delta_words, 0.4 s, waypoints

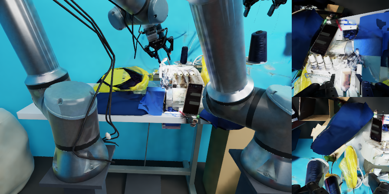R 439 -59 729, 4 88 48, -100 3 5, 88. L 90 124 810, 39 87 31, -92 34 20, 44. Camera 374, 0 37 93, 100 -1 0

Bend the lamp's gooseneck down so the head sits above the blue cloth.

L right 5 down 10 away 4 tipaway 0 close 1
